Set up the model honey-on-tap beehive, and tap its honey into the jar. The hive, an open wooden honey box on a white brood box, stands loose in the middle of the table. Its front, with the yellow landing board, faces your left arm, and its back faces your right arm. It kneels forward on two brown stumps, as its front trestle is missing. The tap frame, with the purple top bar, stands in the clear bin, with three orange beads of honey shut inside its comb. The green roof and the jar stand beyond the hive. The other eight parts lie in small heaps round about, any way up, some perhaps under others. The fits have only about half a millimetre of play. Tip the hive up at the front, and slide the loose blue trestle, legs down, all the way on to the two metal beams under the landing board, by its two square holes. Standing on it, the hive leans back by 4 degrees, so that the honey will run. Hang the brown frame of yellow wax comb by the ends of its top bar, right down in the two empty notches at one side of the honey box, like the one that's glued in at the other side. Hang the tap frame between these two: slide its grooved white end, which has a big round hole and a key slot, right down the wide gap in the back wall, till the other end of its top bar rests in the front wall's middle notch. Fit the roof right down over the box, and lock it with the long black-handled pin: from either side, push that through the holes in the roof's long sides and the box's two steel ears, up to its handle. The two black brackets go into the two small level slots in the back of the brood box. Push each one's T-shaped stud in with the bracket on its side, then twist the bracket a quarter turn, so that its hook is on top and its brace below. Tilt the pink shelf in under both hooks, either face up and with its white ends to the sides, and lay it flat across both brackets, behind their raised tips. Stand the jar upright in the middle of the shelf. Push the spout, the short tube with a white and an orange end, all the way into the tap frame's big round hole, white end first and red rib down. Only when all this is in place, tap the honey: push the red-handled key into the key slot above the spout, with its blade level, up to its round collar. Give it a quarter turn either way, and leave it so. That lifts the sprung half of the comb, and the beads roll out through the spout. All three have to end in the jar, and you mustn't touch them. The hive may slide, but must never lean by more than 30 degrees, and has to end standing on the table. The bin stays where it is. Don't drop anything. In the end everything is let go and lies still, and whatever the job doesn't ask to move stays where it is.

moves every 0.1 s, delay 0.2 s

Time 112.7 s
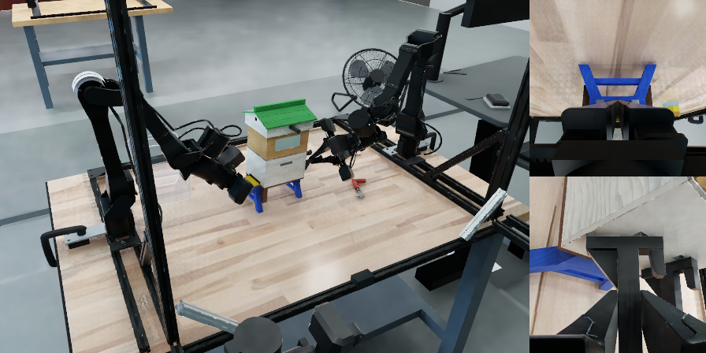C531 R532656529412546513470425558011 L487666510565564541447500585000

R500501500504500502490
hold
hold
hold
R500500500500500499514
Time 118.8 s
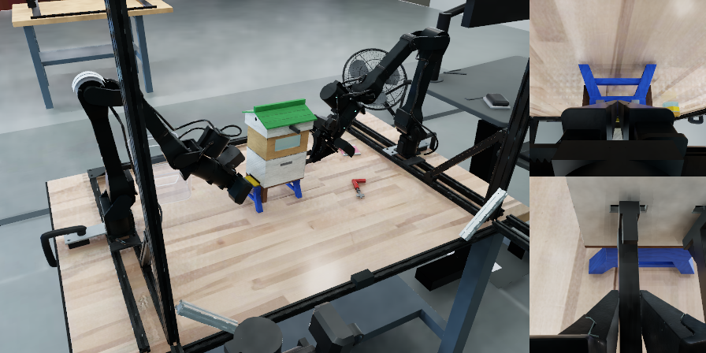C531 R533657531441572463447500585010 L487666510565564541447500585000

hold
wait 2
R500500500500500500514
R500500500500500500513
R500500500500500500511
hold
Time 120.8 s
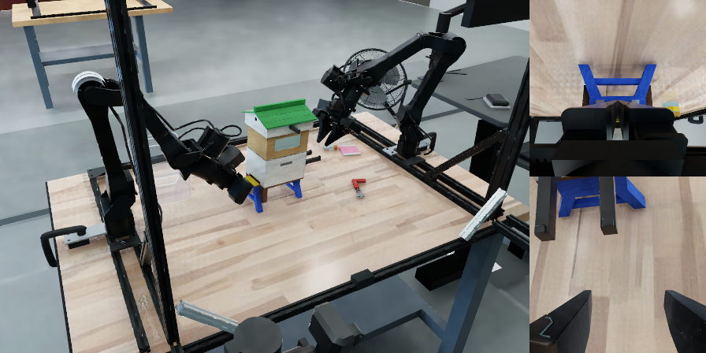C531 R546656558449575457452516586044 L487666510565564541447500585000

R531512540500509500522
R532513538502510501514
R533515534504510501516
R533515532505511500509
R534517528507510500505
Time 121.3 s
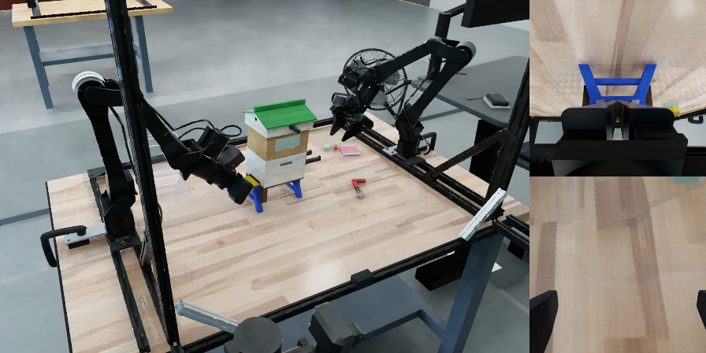C531 R561661577443575467467515593075 L487666510565564541447500585000

R533517525509510500500
R529516519508509499500
R525514515507508498500
R518511510506506499500
R514509508505505499500
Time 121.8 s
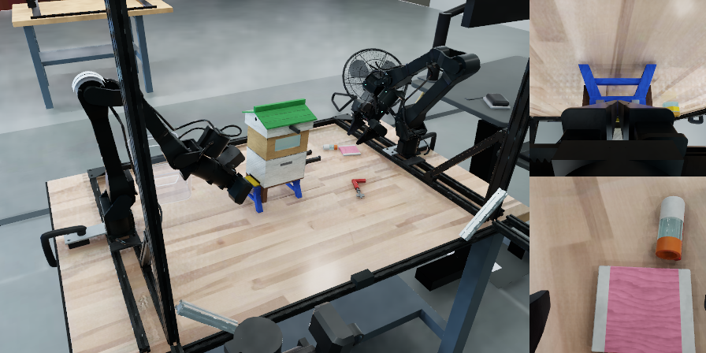C531 R576669588439578486483504598079 L487666510565564541447500585000

R507505504502502499500
R503501501
hold
hold
hold
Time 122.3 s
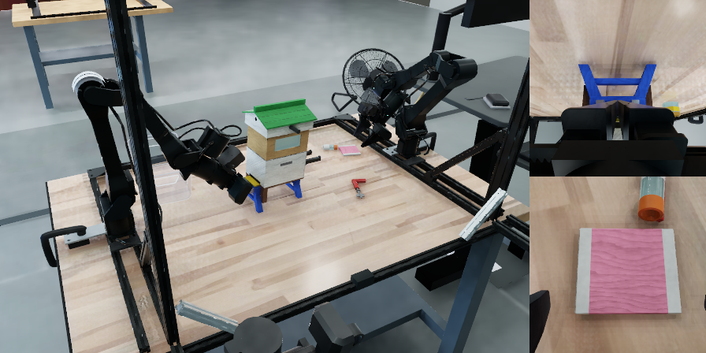C531 R580671590440580491486501599079 L487666510565564541447500585000

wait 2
R495505501
R490510501501500500500
R487514499
R486516499500500501500
R488514498
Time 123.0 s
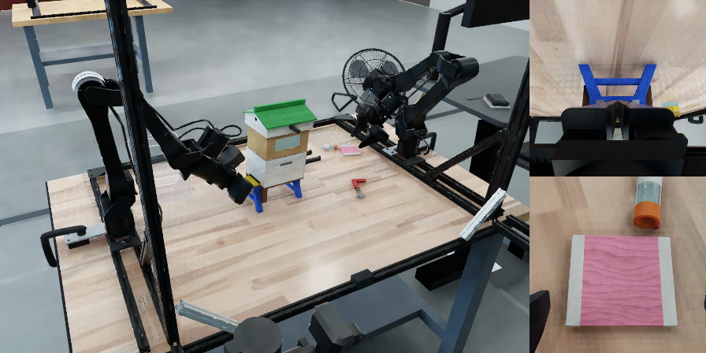C531 R576674591439579493486498599079 L487666510565564541447500585000

R492510499
R495507499
R496506499
R497504499
R499502499
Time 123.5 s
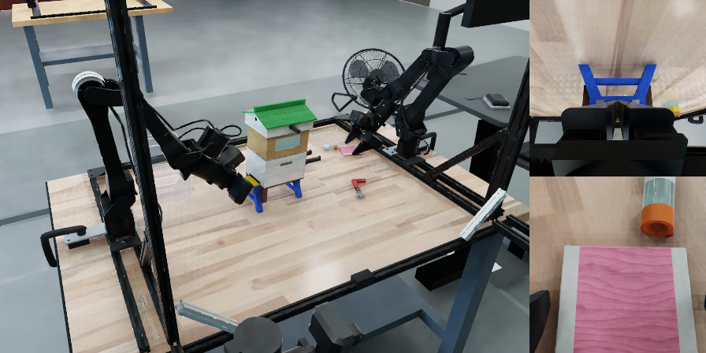C531 R572679590439579492485499599079 L487666510565564541447500585000

R501501499500500500479
R501500500500500500479
R501501500500500499487
R500500500500500499490
R500500500500500500490
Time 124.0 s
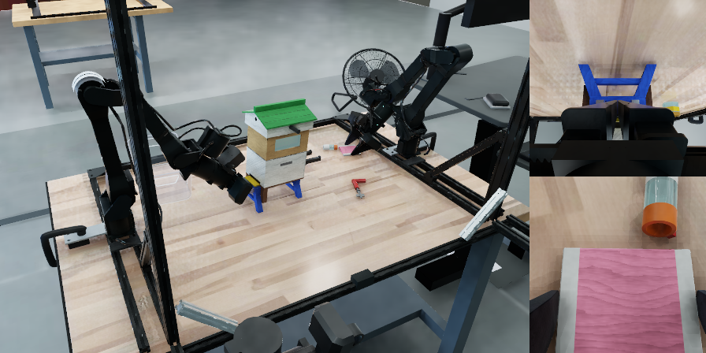C531 R572679590439579492486499599069 L487666510565564541447500585000

R500500500500500500490
hold
hold
hold
hold
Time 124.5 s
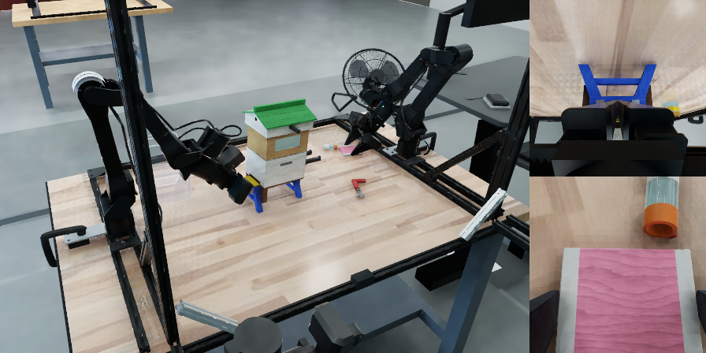C531 R572679590439579492486499599069 L487666510565564541447500585000

R500491499
R500482499
R490472491495496498490
R482468481489492495490
R472468475490491494490
R469473471492491494490
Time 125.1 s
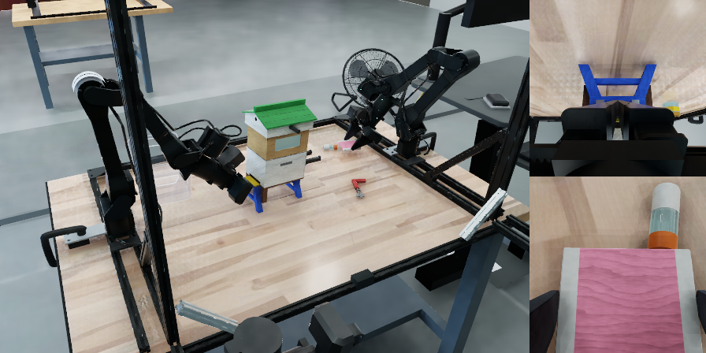C531 R569670586443580484480506598069 L487666510565564541447500585000

R466476466495491496490
R466477465497492498490
R467479460498492499490
R468479457499492500490
R470480453501492502490
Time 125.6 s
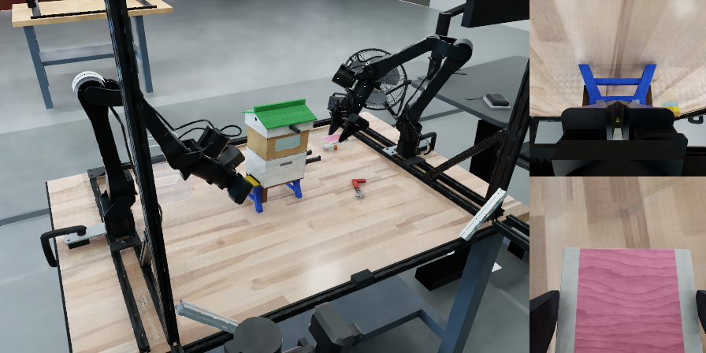C531 R553658570452582469466515593069 L487666510565564541447500585000

R472482452502492503490
R474484451503492504490
R475485450504492505490
R477492458507493506490
R478497466508493506490
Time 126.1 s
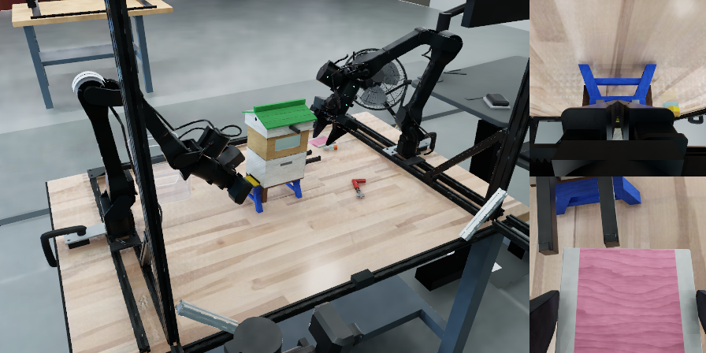C531 R539650546453582466452509587069 L487666510565564541447500585000

R486504482506496503490
R493508493
R498506499
R499502499
hold
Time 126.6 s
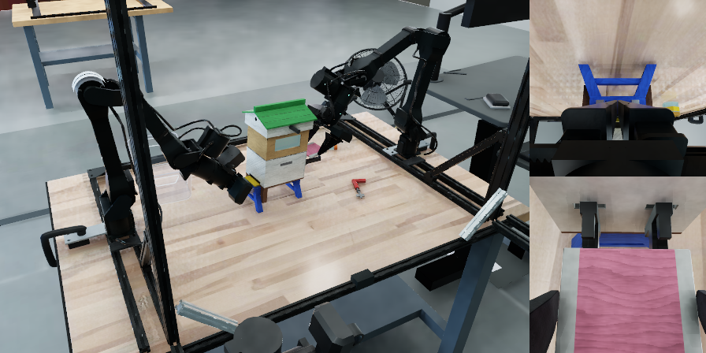C531 R533652537452582470447500585069 L487666510565564541447500585000

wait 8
R497503498
R494505495
R496503497
R496501497
R494500497499500501490
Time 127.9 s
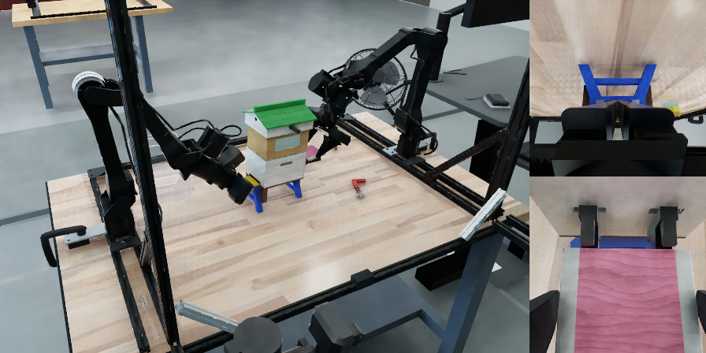C531 R531653536452582470446500584069 L487666510565564541447500585000

R493500497
R496500498
R497500497499500502490
R496501497499500503490
R497502498
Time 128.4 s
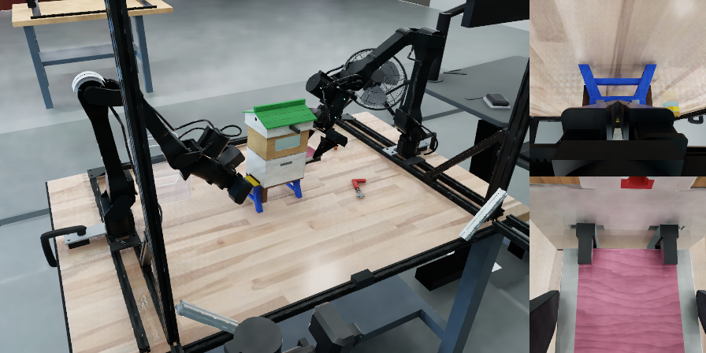C531 R529653535450581469446500584069 L487666510565564541447500585000

R499502500498500503490
R500502500497500505490
R501503500496500506490
R501503500496500505490
R501502500498500503490
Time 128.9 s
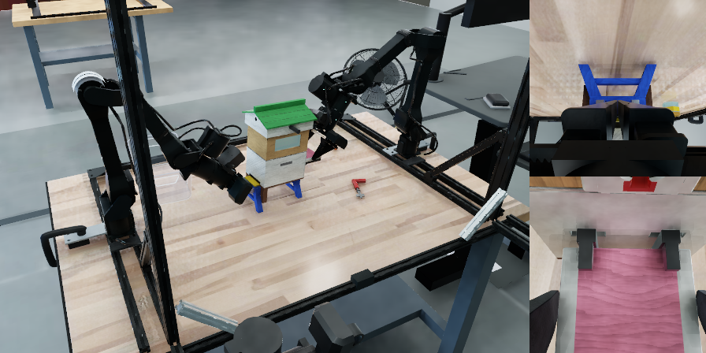C531 R529654535444576466447499585069 L487666510565564541447500585000

hold
hold
hold
hold
R500501500500500500514
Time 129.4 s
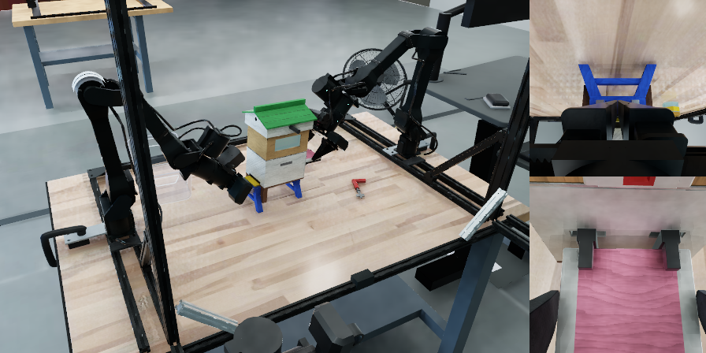C531 R529654535442573464447499585069 L487666510565564541447500585000

R500501500500500500512
R500501500500500500509
hold
hold
hold
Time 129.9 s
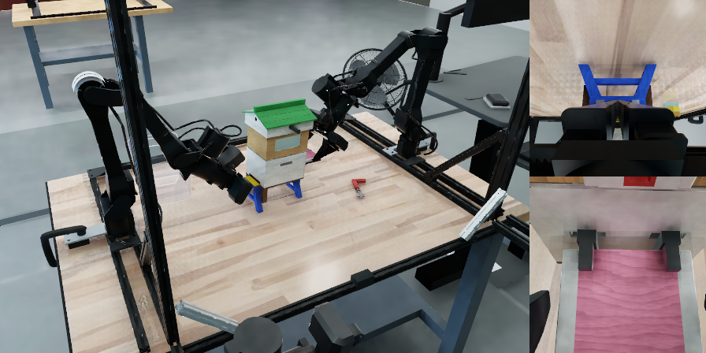C531 R529654534442573464447499585079 L487666510565564541447500585000

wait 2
R503491502
R507484504
R515480515500502499500
R521481526501505498500
R523496539502512498500
R521509546502517498500
R507522549501522500500
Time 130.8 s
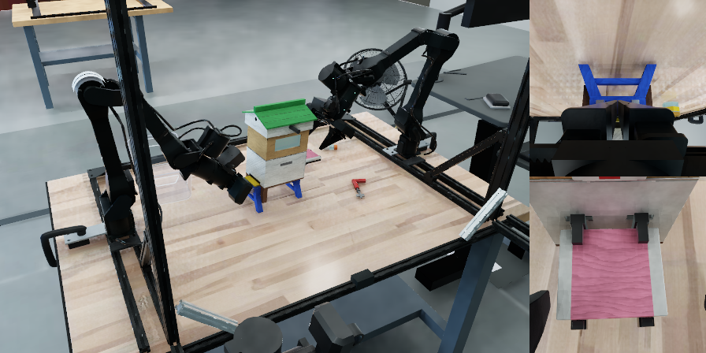C531 R536647544441575469452500588079 L487666510565564541447500585000

R493526548500524501500
R479526541499523503500
R469524537499521504500
R468520526499515504500
R471516521499512504500
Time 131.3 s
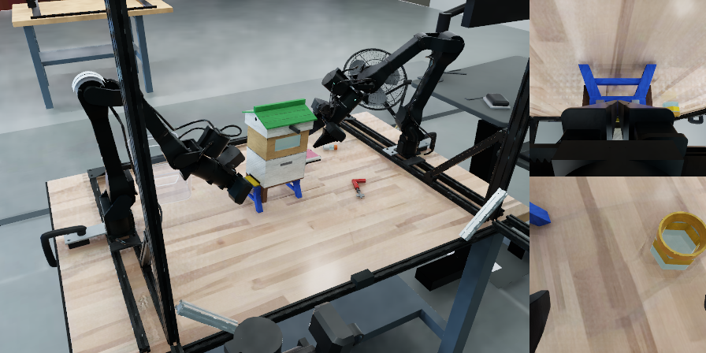C531 R531659566432574495490498599079 L487666510565564541447500585000

R478512512499507503500
R483508509499505502500
R491503505
R497500501
hold
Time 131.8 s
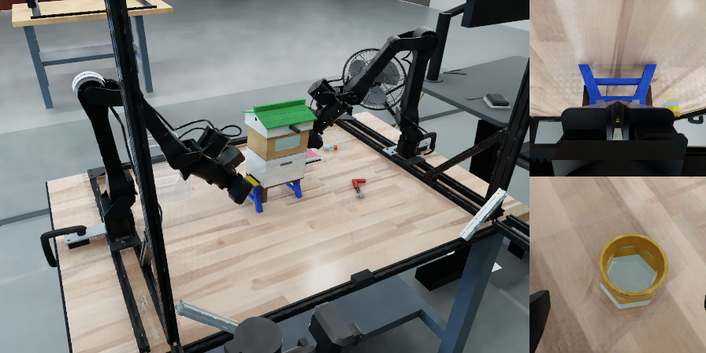C531 R522665572430571502502499600079 L487666510565564541447500585000

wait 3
R494504501500500500494
R489509503500501500494
R484513504500501500489
R481515504500501500492
R485512503499501500495
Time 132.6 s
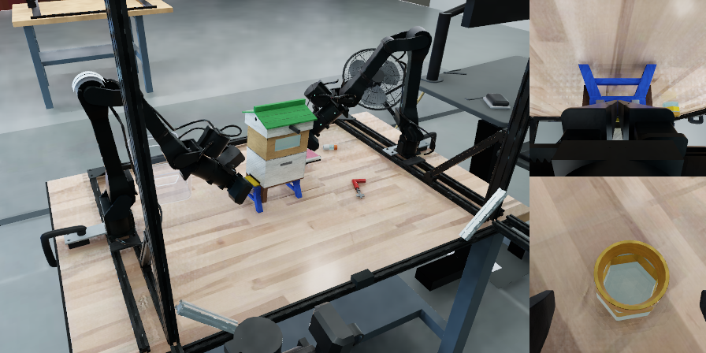C531 R518669573430571503503499600071 L487666510565564541447500585000

R489508501
R492506500
R493505500
R496502500
hold
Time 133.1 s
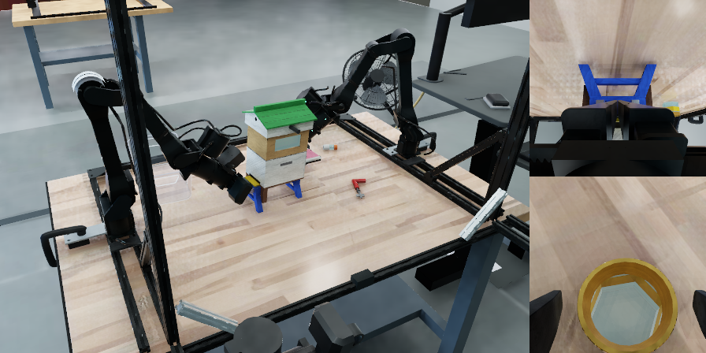C531 R513673574430571504505500600067 L487666510565564541447500585000

R500500500501500500468
R500500500501500500468
R500500500500500500480
R500500500500500500489
R500500500500500500489
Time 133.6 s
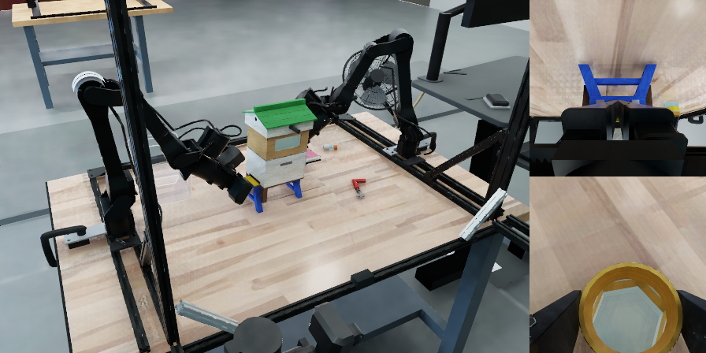C531 R513674574430571504504499600047 L487666510565564541447500585000

R500500500500499500489
hold
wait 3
R500490500
R501480500
R507468497
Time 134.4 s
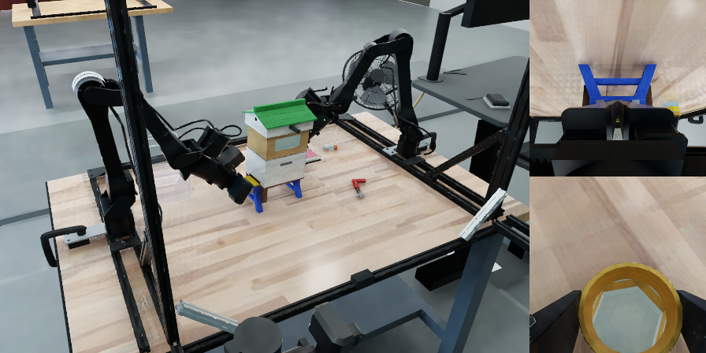C531 R513673574430572503504500600047 L487666510565564541447500585000

R514463493500497500490
R523461481499491500490
R528461471499486500490
R529464460499480501490
R529468456499478501490
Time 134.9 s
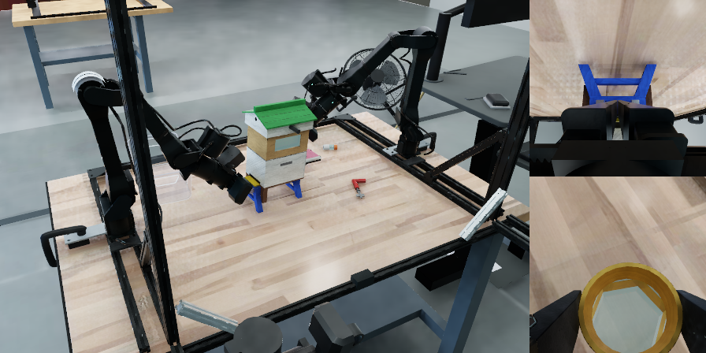C531 R521655568430572495494501600047 L487666510565564541447500585000

R525472452499477503490
R522476450499476504490
R511485454499480504490
R503492459499483504490
R497499470499489504490
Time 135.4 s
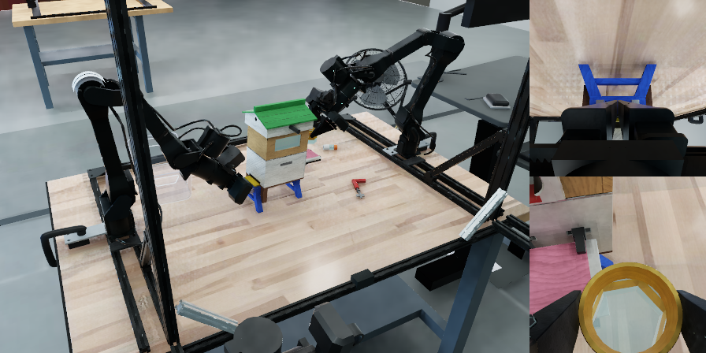C531 R532642544435568467456501590047 L487666510565564541447500585000

R493502480499494504490
R495502490500497502490
R498500496
hold
hold
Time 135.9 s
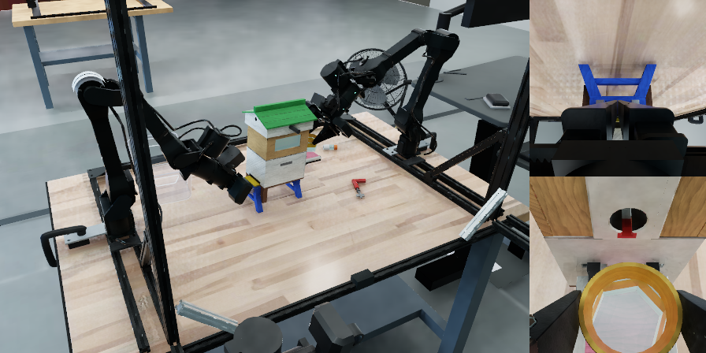C531 R530643536436565460447500585047 L487666510565564541447500585000

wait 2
R498502499501500501490
R497505498
R497507498502500501490
R497506498
R498504499
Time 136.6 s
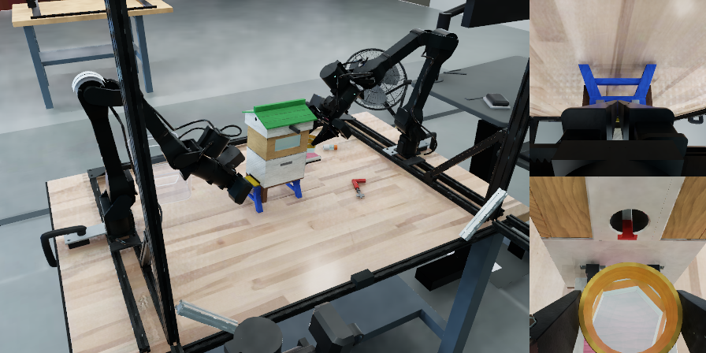C531 R529644535435565461447498585047 L487666510565564541447500585000

R499504500
R499504500
R500505499
R500504499
R500502500
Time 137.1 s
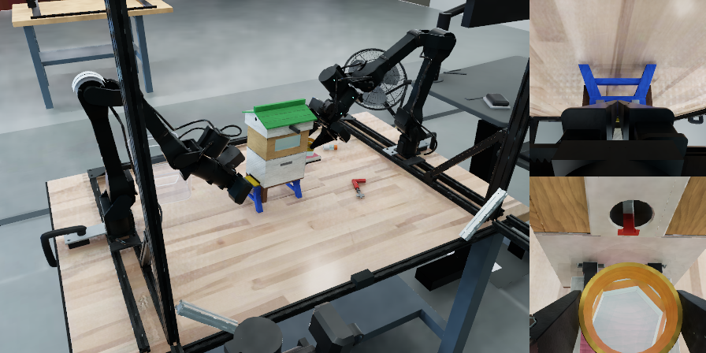C531 R528646535435565461447498585047 L487666510565564541447500585000

hold
hold
hold
R500501500501500500516
R501501500501500500516
R501500500500500500512
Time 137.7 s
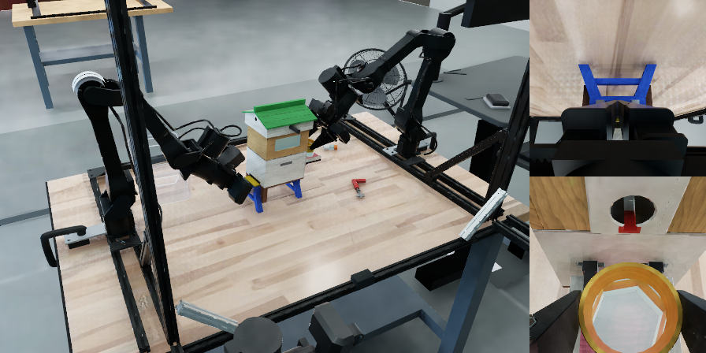C531 R528647534435565461447498585049 L487666510565564541447500585000

hold
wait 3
R504492503
R509485506
R515483514497504498500
R520484521493508496500
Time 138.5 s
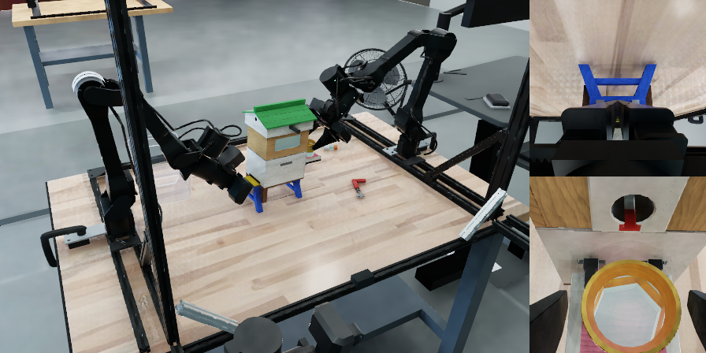C531 R530644536435565461447497585061 L487666510565564541447500585000

R519493530483519491500
R517502535475528487500
R514509535472533484500
R512510532473533485500
R510511528473533486500
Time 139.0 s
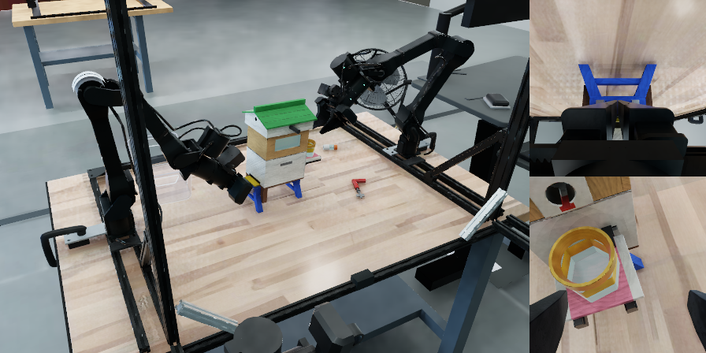C531 R538641550432565467483530594061 L487666510565564541447500585000

R509512527473534487500
R509512526472534487495
R510513526472534488495
R510513525473534489494
R510513524473535489500
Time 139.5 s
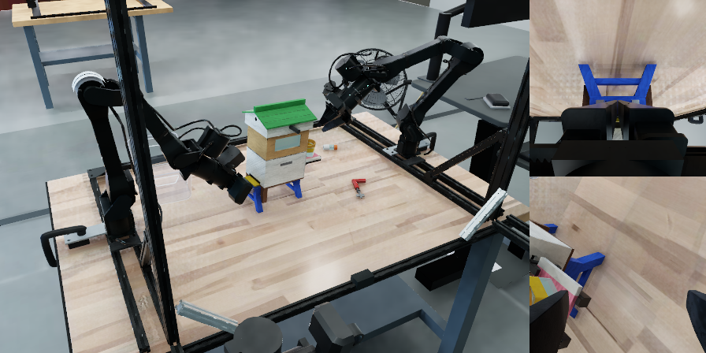C531 R543647564430568478544565562057 L487666510565564541447500585000

R511514524473535490500
R511514524472536490500
R512515523472535491495
R512515522473536492495
R514517521473536492494
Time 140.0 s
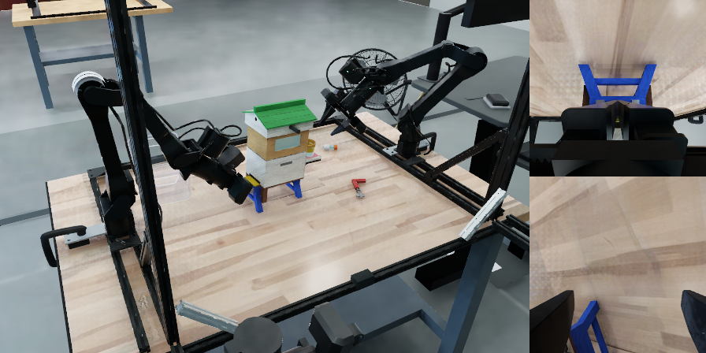C531 R548653576432572489573568491053 L487666510565564541447500585000

R514516521474536492500
R516517521474537493500
R516518519474536493500
R517519518474535493500
R517518516475535494500
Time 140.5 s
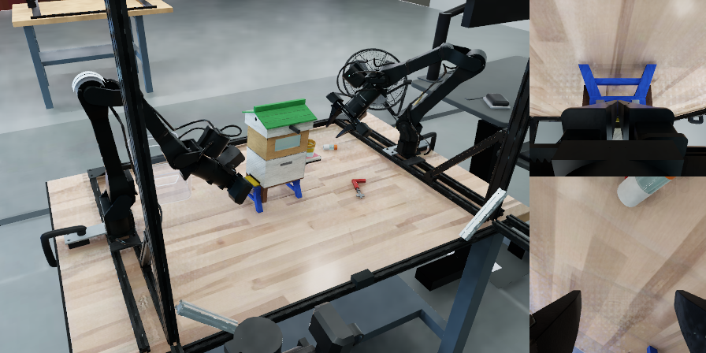C531 R556661586438578498551539423047 L487666510565564541447500585000

R517518512478529495500
R515515510482525495500
R511511507487518496500
R508508504490512497500
R505505502494507499500
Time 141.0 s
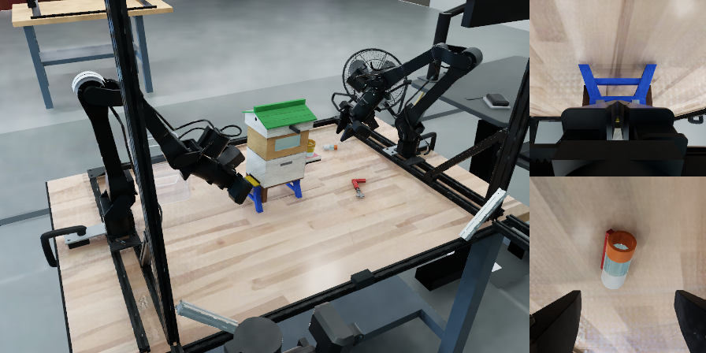C531 R563669592445583500508505400047 L487666510565564541447500585000

R502502500
hold
hold
hold
hold
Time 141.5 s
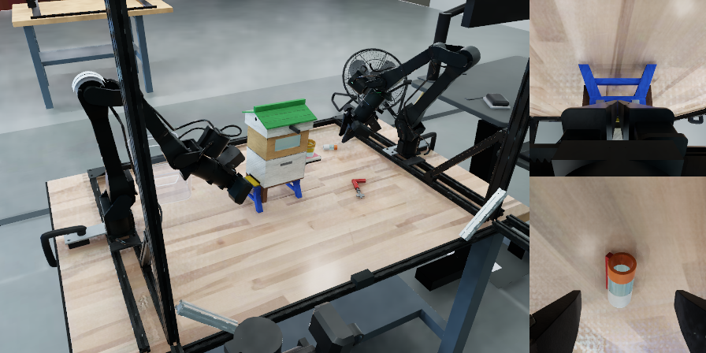C531 R565670593445584499503501400047 L487666510565564541447500585000

hold
R496505500500500500492
R491511500500500500492
R487515500500501500488
R486517501500501500492
R489514501500501500495
R493511500
R496508500
